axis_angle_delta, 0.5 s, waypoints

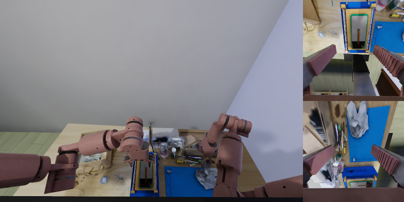R 385 -285 210, 0 0 -100, -100 6 0, 81. L 323 56 261, 0 0 -100, -1 -100 0, 81. Base. Camera 57 -1 908, 77 0 -64, 0 -100 0

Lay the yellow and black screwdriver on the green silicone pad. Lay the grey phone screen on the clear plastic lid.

right position: 0.0 0.0 0.0; rotation: -0.07 0.08 -0.99 0.1
left position: 0.0 0.0 0.0; rotation: -0.84 -0.52 -0.12 0.1
base: 2.4 -0.5 0.0
